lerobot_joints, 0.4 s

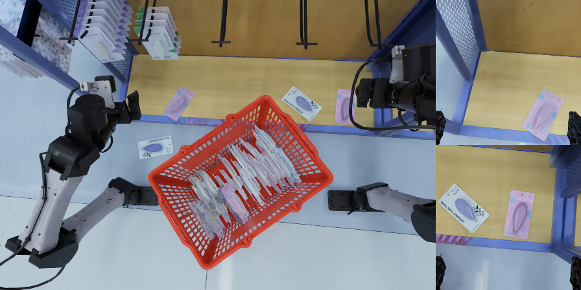R joints 15 77 99 -83 7 13, 276 -345 321, 48 1 -88, 0 -100 -1, 94. L joints -24 53 65 -49 -20 -14, 275 344 314, 83 2 -56, 1 -100 -1, 94. Camera -6 2 978, 20 9 -97, 2 -100 -9
{"right_j1.pos": 14.8, "right_j2.pos": 77.4, "right_j3.pos": 98.5, "right_j4.pos": -83.4, "right_j5.pos": 7.0, "right_j6.pos": 12.8, "right_grip.pos": 100, "left_j1.pos": -23.8, "left_j2.pos": 52.6, "left_j3.pos": 65.4, "left_j4.pos": -49.3, "left_j5.pos": -20.4, "left_j6.pos": -14.4, "left_grip.pos": 100}

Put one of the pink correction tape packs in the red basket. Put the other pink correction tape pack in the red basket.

{"right_j1.pos": 17.5, "right_j2.pos": 73.7, "right_j3.pos": 87.4, "right_j4.pos": -78.2, "right_j5.pos": 9.2, "right_j6.pos": 16.2, "right_grip.pos": 57, "left_j1.pos": -24.8, "left_j2.pos": 53.9, "left_j3.pos": 62.0, "left_j4.pos": -48.3, "left_j5.pos": -18.5, "left_j6.pos": -13.0, "left_grip.pos": 57}
